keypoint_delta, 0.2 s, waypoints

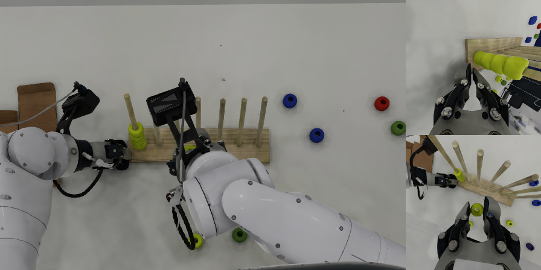R -22 869 299, -22 81 54, 93 1 38, 28. L -147 1034 344, 62 74 26, 77 -64 -1, 0. Camera 1052, 0 94 35, 100 0 0

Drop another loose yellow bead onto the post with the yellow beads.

R456467514510499507489499498 L500500500
